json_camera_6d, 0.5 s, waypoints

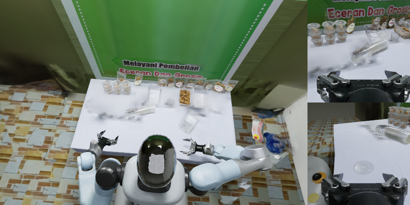R 214 334 1412, -86 -4 50, 32 -82 48, 93. L -296 217 1292, 31 -40 87, 93 31 -19, 104. Camera 1477, 2 -47 -88
{"right": {"position": [0.214, 0.334, 1.412], "rotation": [-0.393, -0.577, -0.716, 0.316, -0.816, 0.485], "gripper": 0.093}, "left": {"position": [-0.296, 0.217, 1.292], "rotation": [0.197, -0.863, -0.465, 0.931, 0.313, -0.187], "gripper": 0.104}}

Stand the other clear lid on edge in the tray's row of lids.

{"right": {"position": [0.202, 0.339, 1.433], "rotation": [-0.306, -0.544, -0.781, 0.321, -0.832, 0.453], "gripper": 0.094}, "left": {"position": [-0.296, 0.217, 1.292], "rotation": [0.197, -0.863, -0.465, 0.931, 0.313, -0.187], "gripper": 0.104}}
